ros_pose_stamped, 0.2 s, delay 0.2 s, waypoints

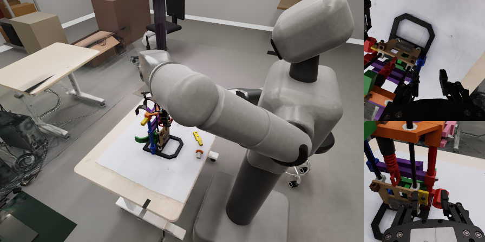R 434 -51 206, 89 30 -33, 33 -94 4, 32. L 408 109 282, -5 -19 -98, -45 88 -15, 29. Camera 95 614 844, 32 -65 -69, -90 -44 0
right_pose: {position: {x: 0.4340, y: -0.0511, z: 0.2062}, orientation: {x: -0.804, y: -0.145, z: -0.572, w: 0.081}}
right_gripper: {position: 0.0320}
left_pose: {position: {x: 0.4078, y: 0.1089, z: 0.2822}, orientation: {x: 0.228, y: -0.969, z: 0.088, w: 0.045}}
left_gripper: {position: 0.0295}

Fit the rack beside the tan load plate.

right_pose: {position: {x: 0.4409, y: -0.1164, z: 0.1869}, orientation: {x: -0.843, y: -0.222, z: -0.478, w: 0.107}}
right_gripper: {position: 0.0332}
left_pose: {position: {x: 0.3848, y: 0.0853, z: 0.2452}, orientation: {x: 0.357, y: -0.920, z: 0.145, w: 0.068}}
left_gripper: {position: 0.0315}
